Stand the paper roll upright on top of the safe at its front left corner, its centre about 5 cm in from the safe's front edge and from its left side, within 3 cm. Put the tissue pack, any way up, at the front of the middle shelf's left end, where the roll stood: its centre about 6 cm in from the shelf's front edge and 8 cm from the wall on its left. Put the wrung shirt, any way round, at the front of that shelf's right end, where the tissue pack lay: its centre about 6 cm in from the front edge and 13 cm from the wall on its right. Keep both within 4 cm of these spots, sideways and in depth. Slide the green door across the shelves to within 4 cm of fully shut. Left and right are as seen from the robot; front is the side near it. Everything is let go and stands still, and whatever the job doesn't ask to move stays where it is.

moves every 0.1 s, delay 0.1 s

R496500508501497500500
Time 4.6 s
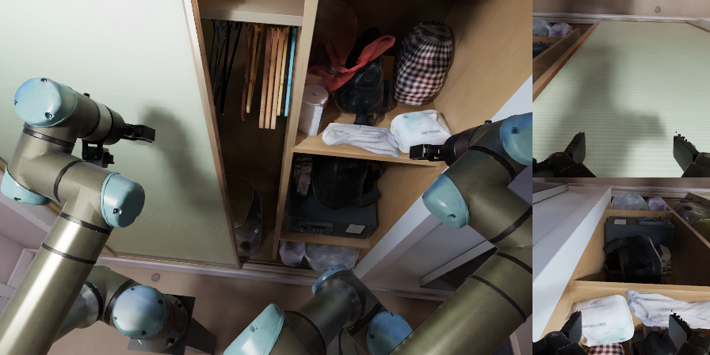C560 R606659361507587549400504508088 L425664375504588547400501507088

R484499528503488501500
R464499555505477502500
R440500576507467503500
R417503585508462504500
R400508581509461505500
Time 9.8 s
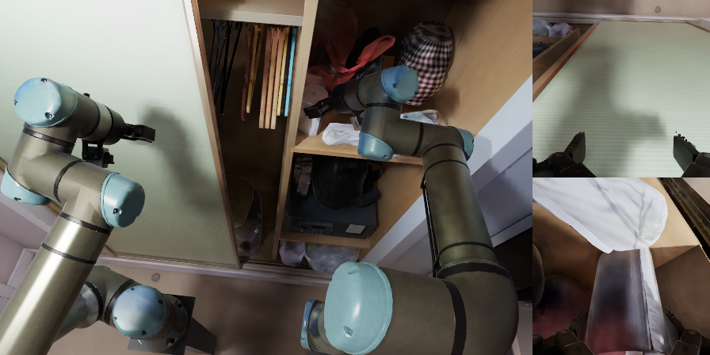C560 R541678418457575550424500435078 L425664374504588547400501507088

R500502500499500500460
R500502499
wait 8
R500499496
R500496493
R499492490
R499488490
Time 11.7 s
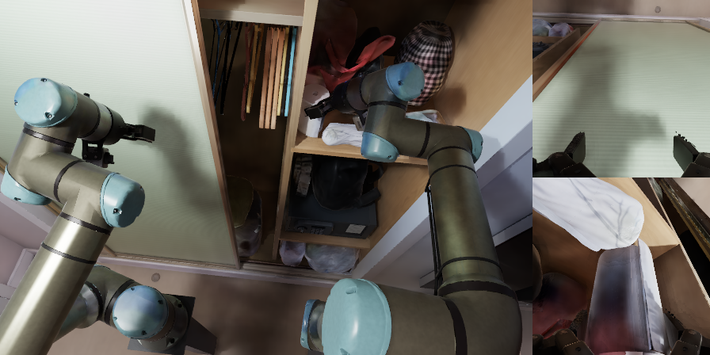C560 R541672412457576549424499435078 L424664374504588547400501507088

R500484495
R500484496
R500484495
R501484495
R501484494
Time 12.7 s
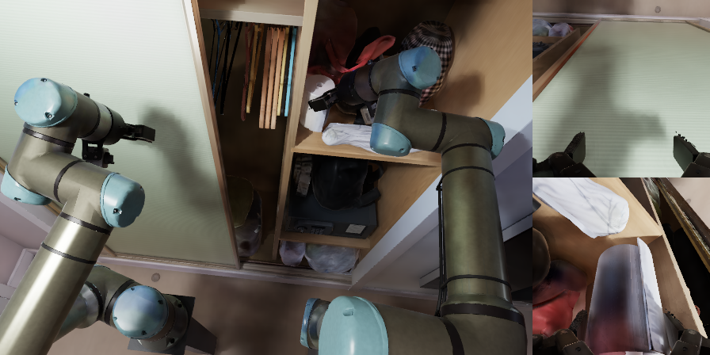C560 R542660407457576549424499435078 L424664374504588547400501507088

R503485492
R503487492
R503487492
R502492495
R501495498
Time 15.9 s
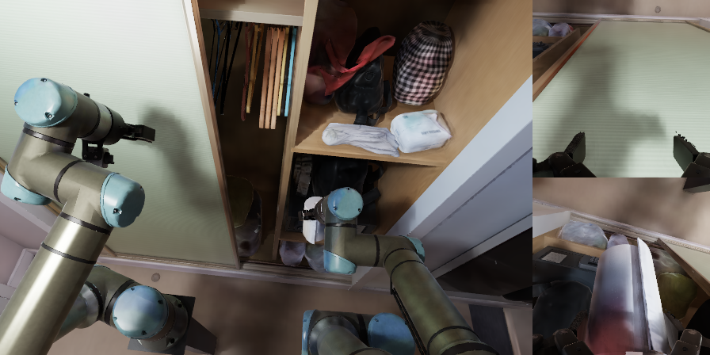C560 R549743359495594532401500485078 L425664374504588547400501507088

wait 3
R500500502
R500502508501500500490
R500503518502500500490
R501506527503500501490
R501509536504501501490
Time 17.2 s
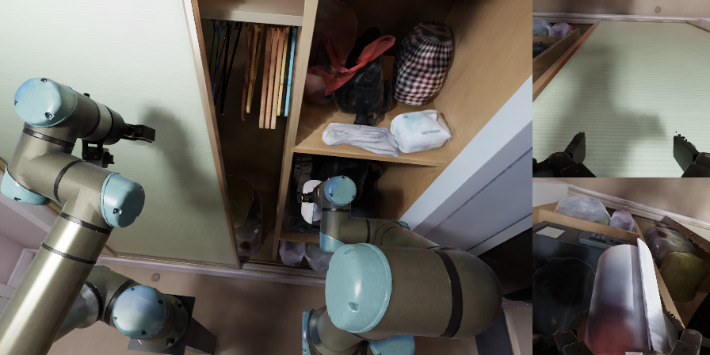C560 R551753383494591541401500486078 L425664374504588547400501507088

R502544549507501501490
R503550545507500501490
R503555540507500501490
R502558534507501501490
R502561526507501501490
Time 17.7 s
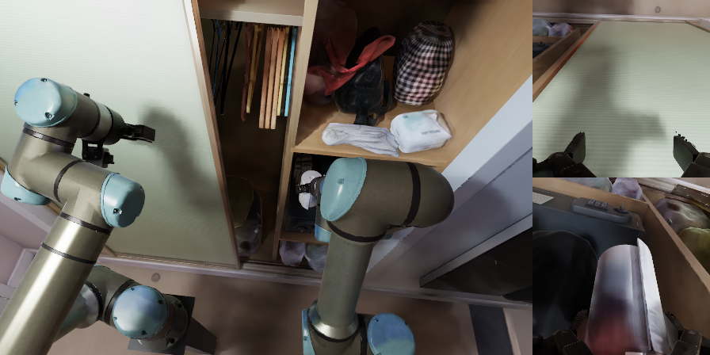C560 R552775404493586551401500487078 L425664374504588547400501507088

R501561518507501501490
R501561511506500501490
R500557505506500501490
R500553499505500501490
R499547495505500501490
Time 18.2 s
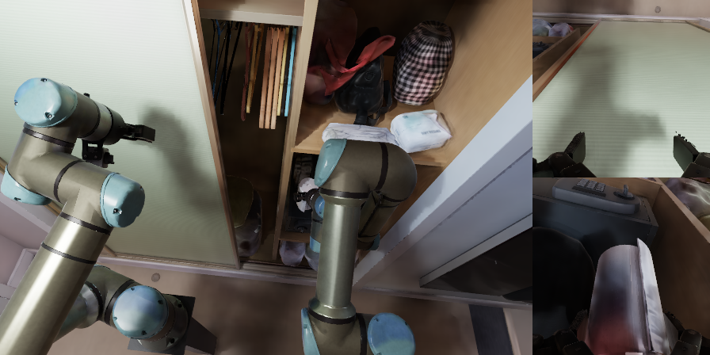C560 R552802411493579560401500488078 L425664374504588547400501507088

R499541492504501501490
R499533491503501501490
R500524492502500500490
R500515495
R500507498
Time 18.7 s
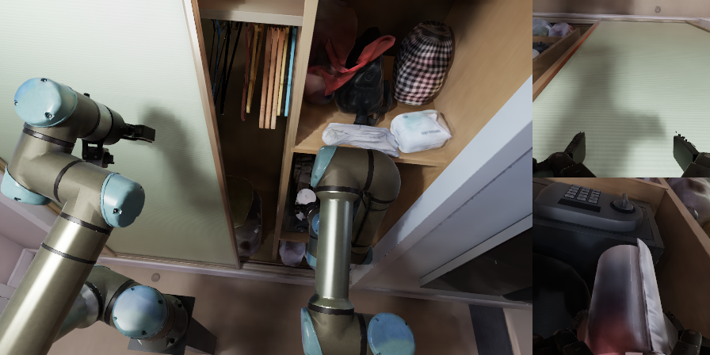C560 R552818407492576565401500488078 L425664374504588547400501507088

hold
hold
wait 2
R499502504
R497503507
R497505509
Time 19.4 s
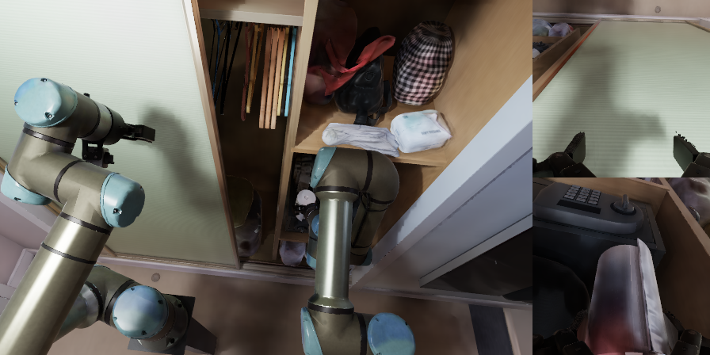C560 R552819408492576565401500488078 L425664374504588547400501507088

R497505507
R498505507
R498505506
R498504506
R498504505
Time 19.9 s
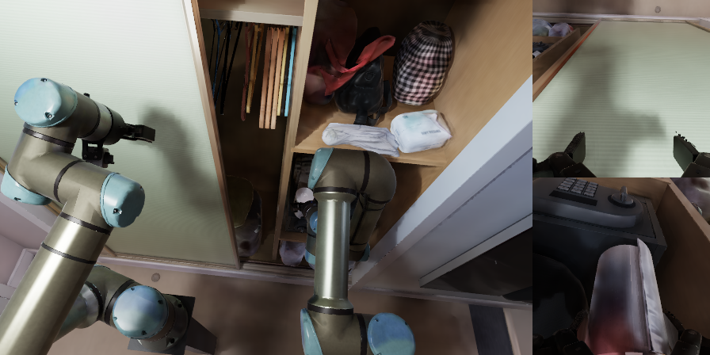C560 R551821412492576565401500488078 L425664374504588547400501507088

R498503505
R499503503
R499503502
R500504501
R500504502
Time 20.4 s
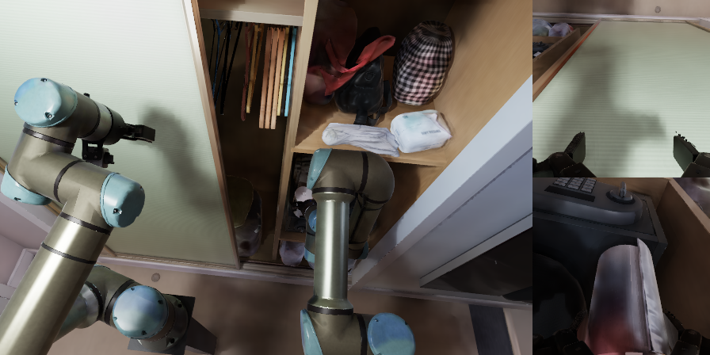C560 R550823413492576565401500488078 L425664374504588547400501507088

R500504501
R500504501
R499504501
R499503502
R499502501
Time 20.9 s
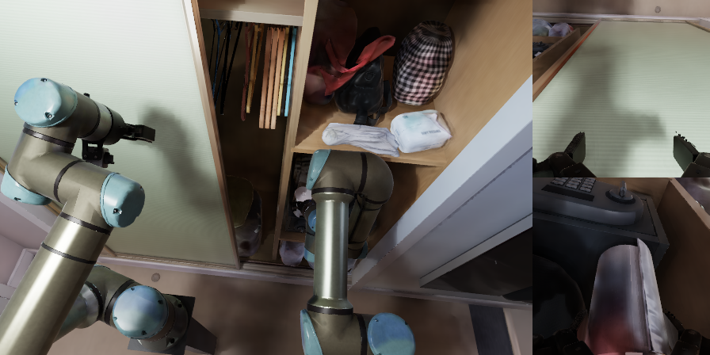C560 R550824414492576565401500488078 L425664374504588547400501507088

R500502500
R500503500
R500504500
R500503500
R500503500
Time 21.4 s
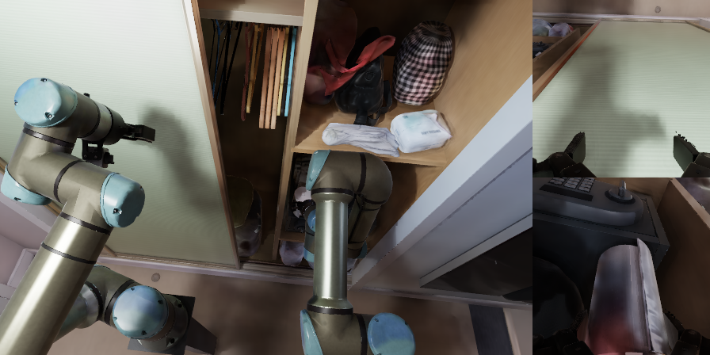C560 R549825414492576565401500488078 L425664374504588547400501507088

R501503500
R500503500
R500502500
hold
hold
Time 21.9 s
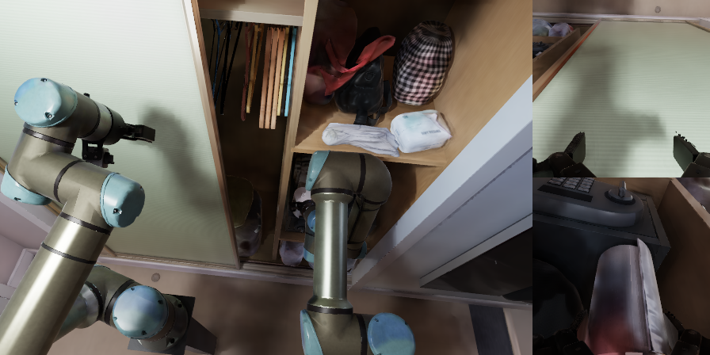C560 R549826415492576565401500488078 L425664374504588547400501507088

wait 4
R500501499500500500514
R501501499500500500510
R501501499500500500510
R500500500500500500508
R500496497
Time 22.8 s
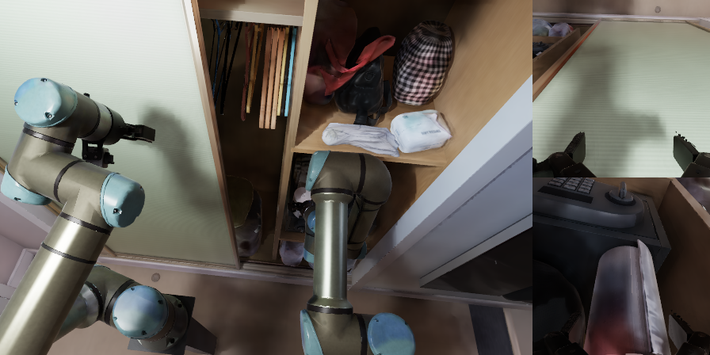C560 R550827414492576565401500488087 L425664374504588547400501507088

R501492494
R501488492
R502486492
R501486492
R502485492
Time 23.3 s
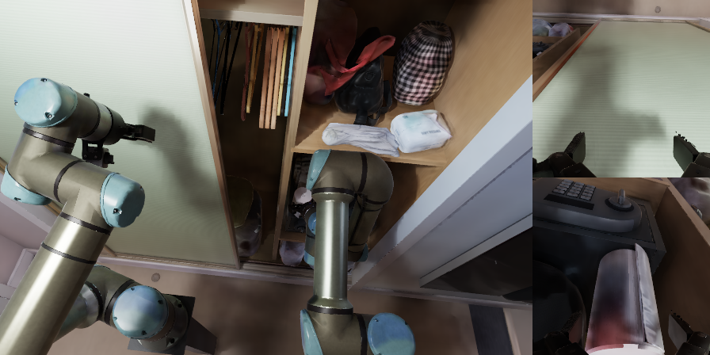C560 R550823411492576565401500488087 L425664374504588547400501507088

R502485492
R502485491
R502486491
R501486492
R502486493
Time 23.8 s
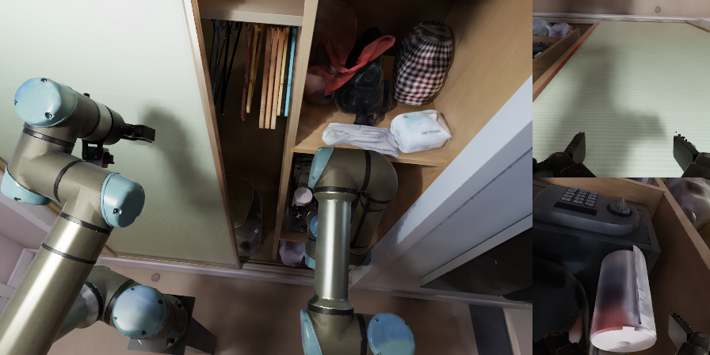C560 R550818406492576565401500488087 L425664374504588547400501507088

R501487493
R501491496
R500495499
R501497502
R501498502
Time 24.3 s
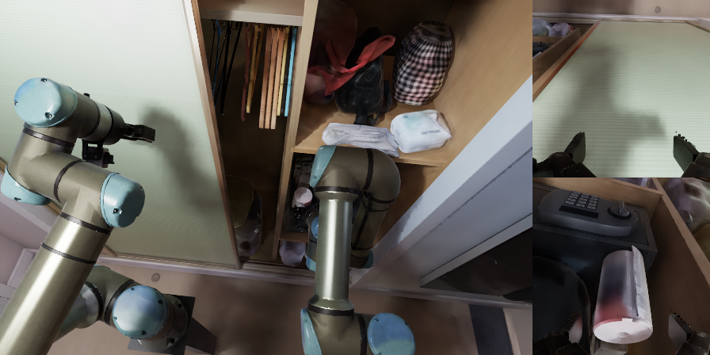C560 R551814403492576565401500488087 L425664374504588547400501507088

R501498502
R500498501
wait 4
R501498501
R503491502499501500500
R508482504498502500500
R512471505497502500500
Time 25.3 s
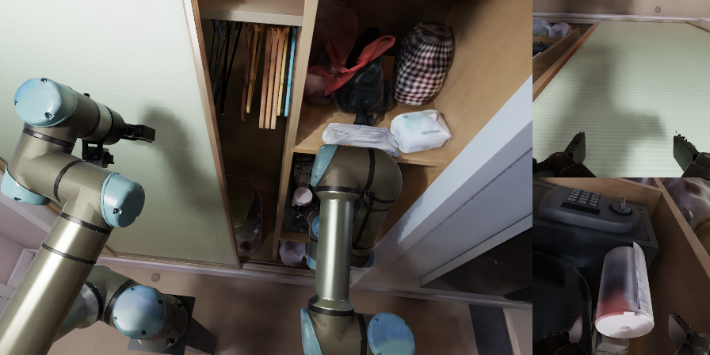C560 R551812404492576565401500488087 L425664374504588547400501507088

R516462505496502499500
R518454502495503499500
R520449497494504499500
R522446490494504499500
R522444483493503499500
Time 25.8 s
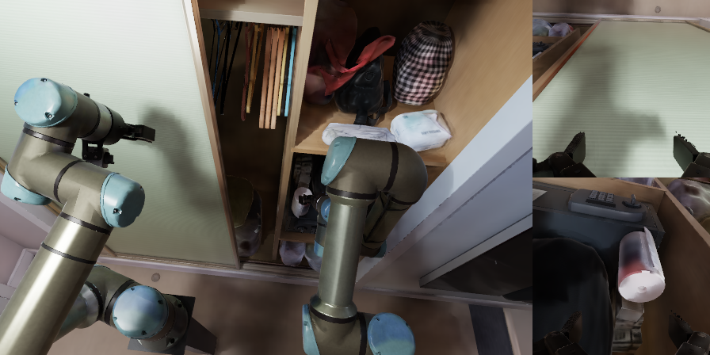C560 R559793405496581559400500493087 L425664374504588547400501507088

R521444475493504500500
R519446468493504500500
R516451461493504500500
R514457456493503499500
R511464452493504500500
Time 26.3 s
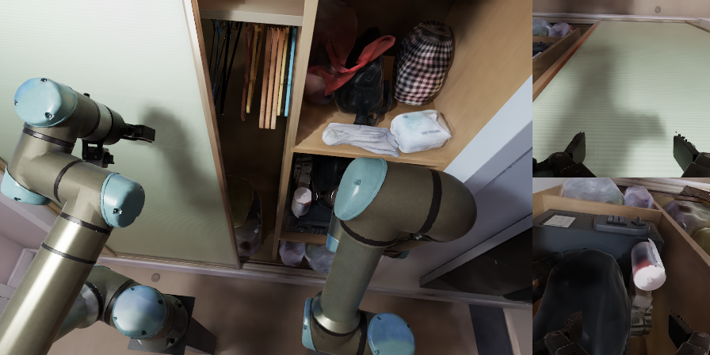C560 R568768391500587549400500499087 L425664374504588547400501507088

R508471451494504500500
R506477452494504500500
R504483455494503500500
R502488460495502500500
R500493467496502500500
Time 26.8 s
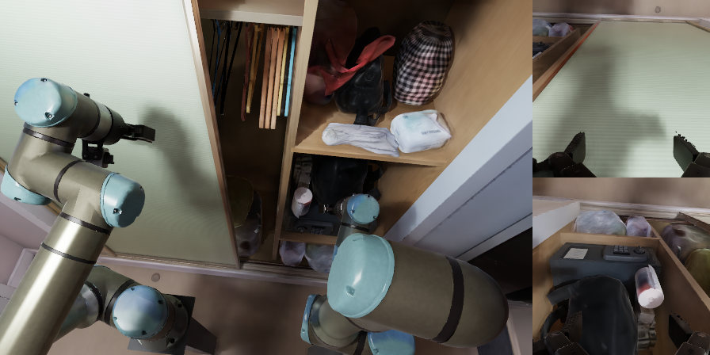C560 R571756369502591541400500504087 L425664374504588547400501507088

R500496475497501500500
R500499485
R501500493
R500501498
hold
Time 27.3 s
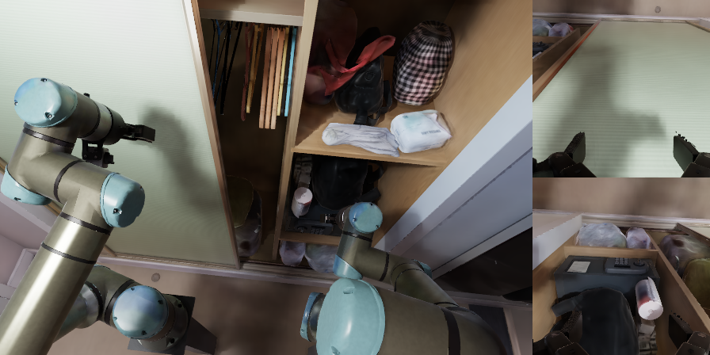C560 R571755361502593538400500505087 L425664374504588547400501507088

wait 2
R507488510502502500500
R525451534509507499500
R548397558518512498500
R537416543514509498500
R542393534516510497500
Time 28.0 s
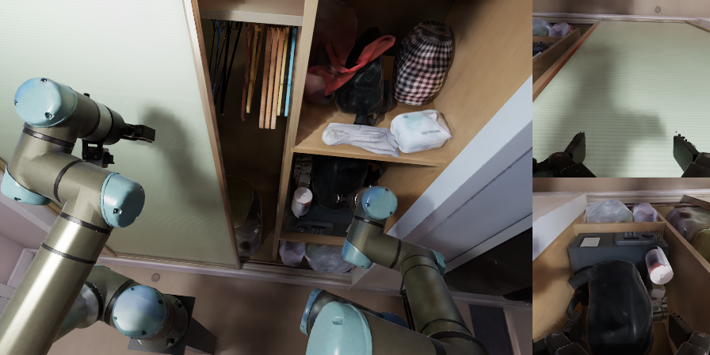C560 R581733374508587549401501514087 L425664374504588547400501507088

R543371520518512496500
R538385516516511497500
R523407499512508497500
R514435495508505498500
R512444495508504498500
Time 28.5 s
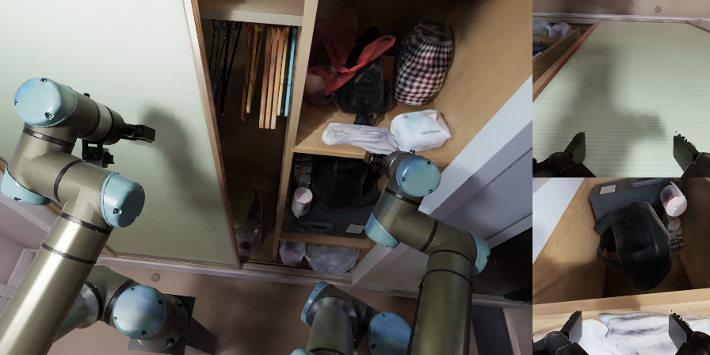C560 R596687380520574565404500529087 L425664374504588547400501507088

R503488498
hold
hold
hold
R505497511501499500500
R520492537504495500500
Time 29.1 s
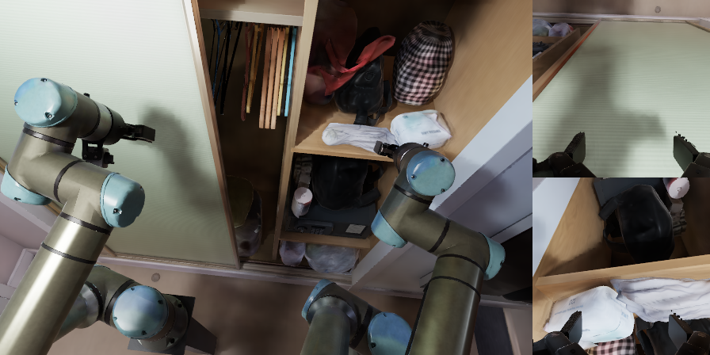C560 R598679380522570568405500531087 L425664374504588547400501507088

R540487566509491499500
R556489580512488497500
R558494573512488496500
R544498550508492497500
R521500523504496499500
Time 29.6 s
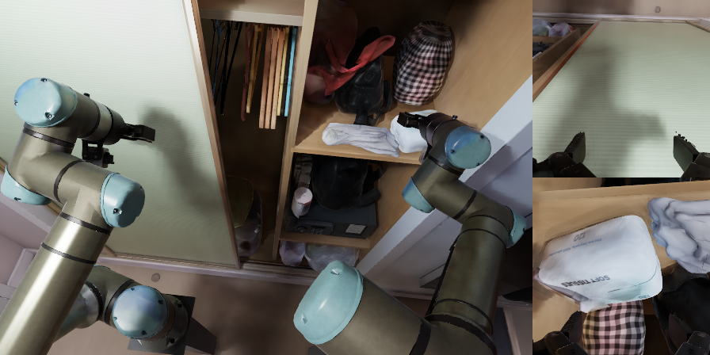C560 R617675408513559580401500516087 L425664374504588547400501507088

R505500506
hold
hold
hold
R501505500500500500484
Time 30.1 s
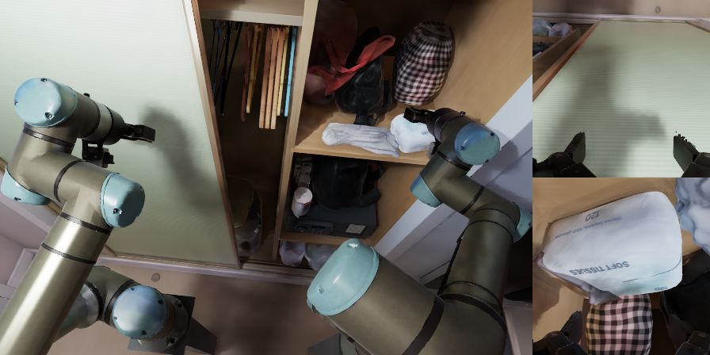C560 R620675412511557581401500514087 L425664374504588547400501507088

R502509500500499500484
R502514499500499500469
R502514499500499500483
R501514500500499500482
R501512500500499500495
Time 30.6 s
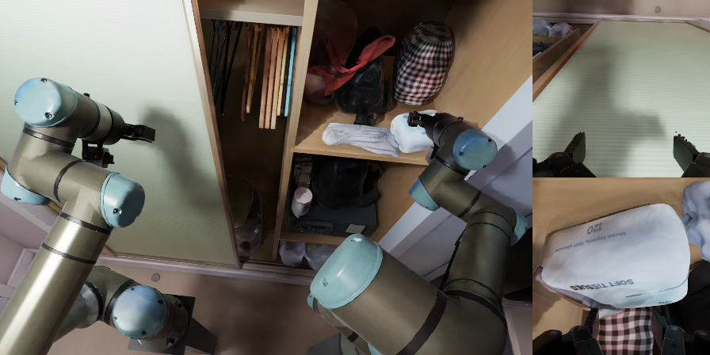C560 R621679411511557581401500513056 L425664374504588547400501507088

R501511498500502500500
R502509495500505500500
R504506491500510500500
R505504487499513500500
R504502484499514500500
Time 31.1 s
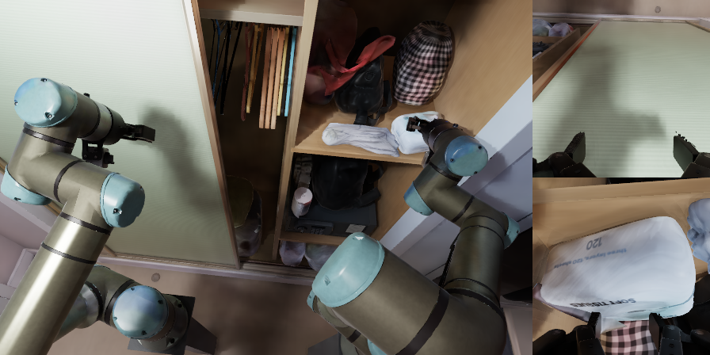C560 R622683409517557580402500521052 L425664374504588547400501507088

R503502484500512500500
R502501484500510500500
R502501484500508500500
R501501483500506500500
R501502483500505500500
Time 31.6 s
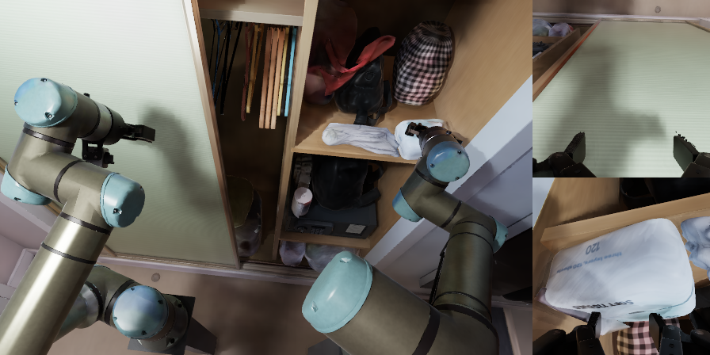C560 R624684402531557576407500537052 L425664374504588547400501507088

R501502484500505501500
R501502484500505501500
R500502485500505500500
R500502486499504500500
R500497491
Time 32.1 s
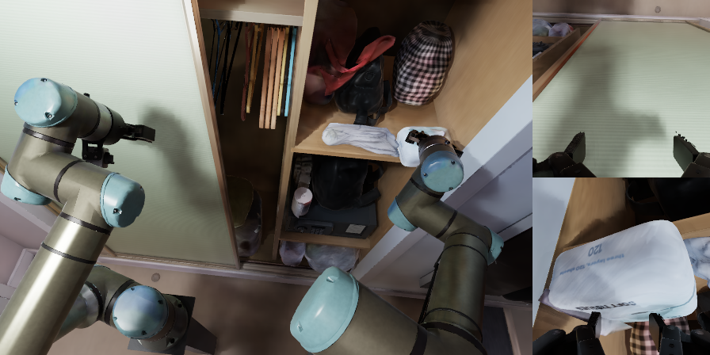C560 R624684395536557574410500544052 L425664374504588547400501507088

R500492495
R500487498501501501500
R499484498502501502500
R499485497503504508500
R499485496505505513500
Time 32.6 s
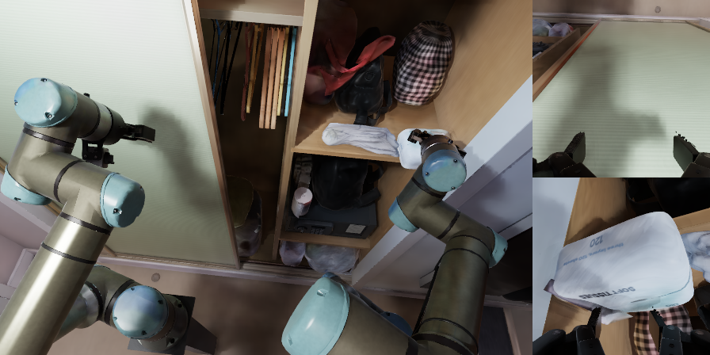C560 R624680393537558573412497547052 L425664374504588547400501507088

R498488496506508517500
R498490495507508518500
R498492496507508518495
R498492495507508518495
R498492496507508519493
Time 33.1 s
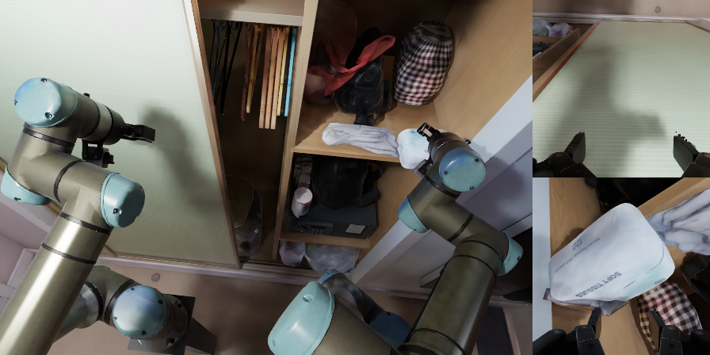C560 R623676390530559575422470555050 L425664374504588547400501507088

R498492495507509519500
R498492496507508519500
R498492496507508518500
R498492496507508519500
R498493495507509519500
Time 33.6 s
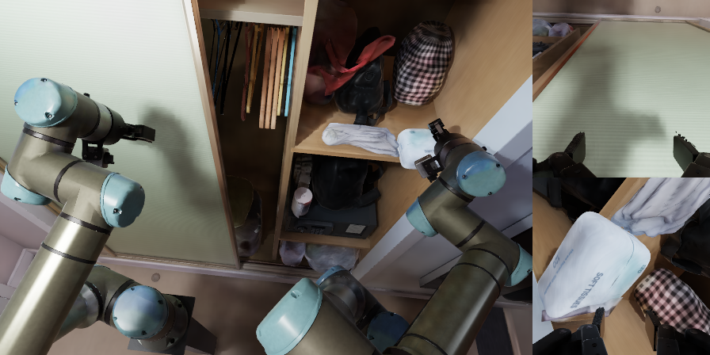C560 R623672389522559578443443559045 L425664374504588547400501507088

R498494495507509519495
R498493495507508518495
R498493496507508518493
R497493496507508519500
R498494496507509519500
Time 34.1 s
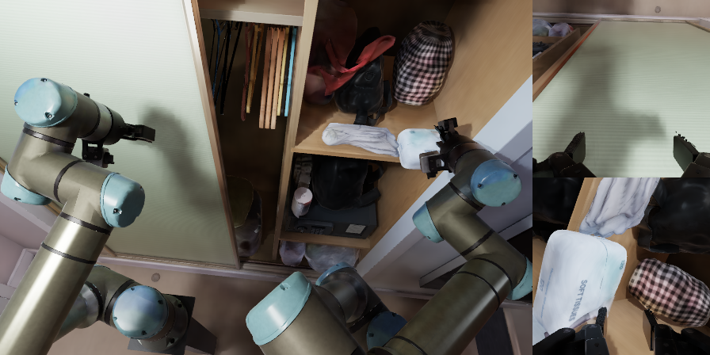C560 R622670387516556581468425558040 L425664374504588547400501507088

R498493495507508519500
R498494495506508517500
R498494496506507516500
R498497498504504510500
R499499499502501504500
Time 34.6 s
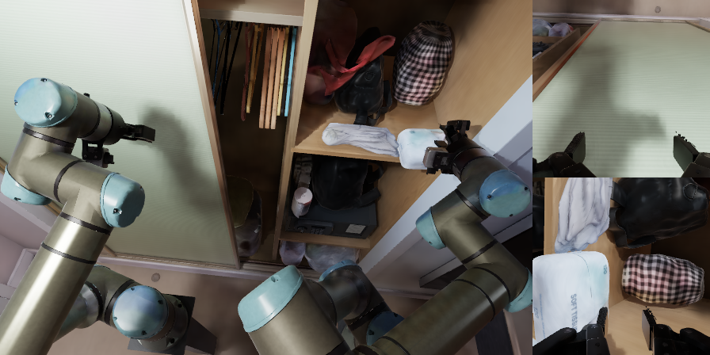C560 R621667385511550586501414551038 L425664374504588547400501507088

hold
hold
hold
hold
R500504498501500500507
R501507496503500501507
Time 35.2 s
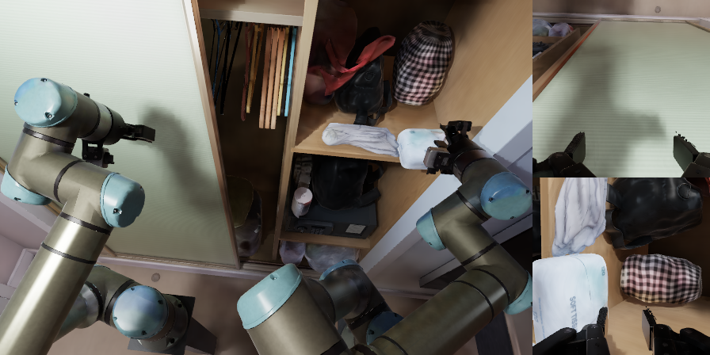C560 R621667384511550586503413550038 L425664374504588547400501507088

R501510495505500501520
R501511495506500500514
R501513494506500500526
R501513494505500500515
R501512494505500501523
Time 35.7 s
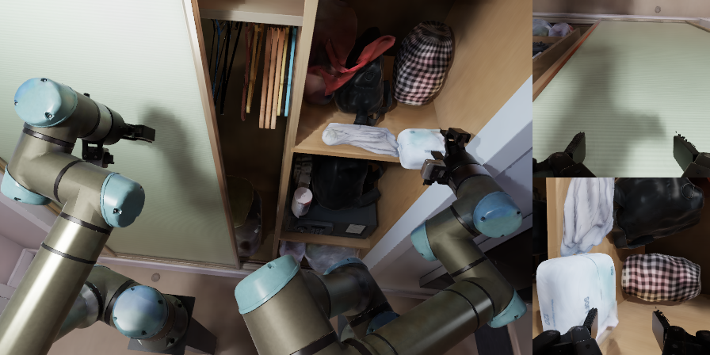C560 R621672382510543590503410543064 L425664374504588547400501507088

R500512495506500500511
R501513496507500500515
R501514497507499500507
R501514497507499500505
R501514498508499499500
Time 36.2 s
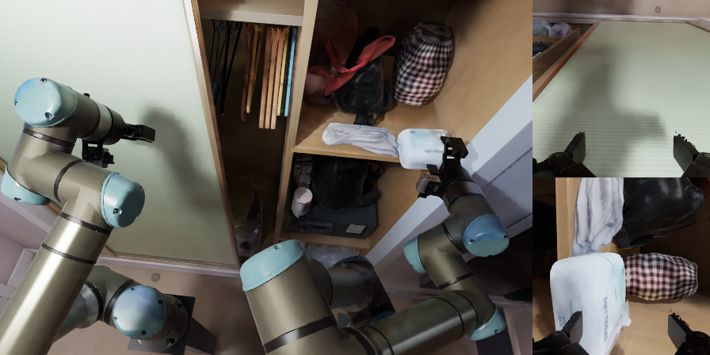C560 R622678380510534594503406534086 L425664374504588547400501507088

R500514499508500499500
R501514499508499500500
R501514499507499500500
R501514499507499500500
R500513500507500499500
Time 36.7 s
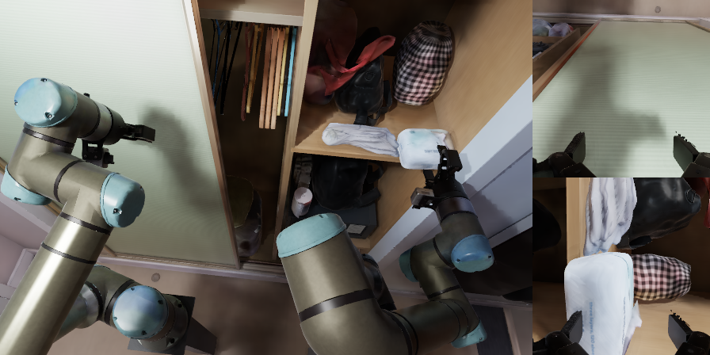C560 R622684379509522597502402522087 L425664374504588547400501507088

R500512500507500500500
R501508500504500500500
R501507500504500500500
R500507501504500499500
R500508501504500500500
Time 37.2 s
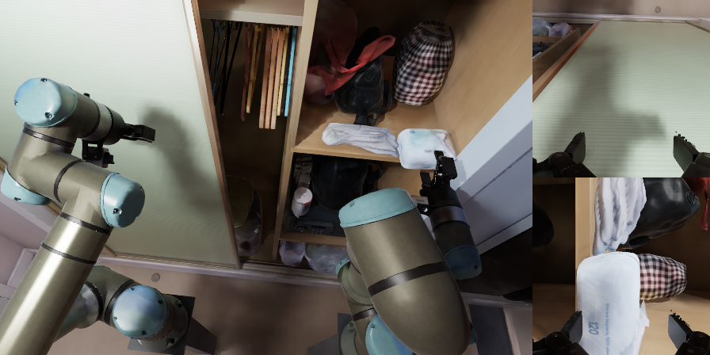C560 R622689379509514599501401514087 L425664374504588547400501507088

R500506502504500500500
R500505503504500500500
R501506505504500500500
R501504504
R501503504502500500500
